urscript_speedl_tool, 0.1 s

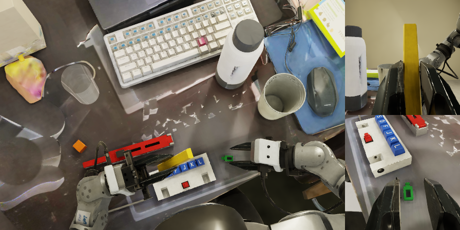R 136 939 102, -88 48 7, 8 0 100, 25. L -5 801 74, 87 -40 29, 30 -2 -95, 18. Camera 984, 0 98 20, 100 0 0

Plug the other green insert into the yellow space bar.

speedl(in_tool([0.002, -0.003, -0.004, 0.03, 0.00, -0.01]), a=5) # right
rq_move(171) # right
speedl(in_tool([0.000, 0.000, 0.000, 0.00, 0.00, 0.00]), a=5) # left
rq_move(245) # left
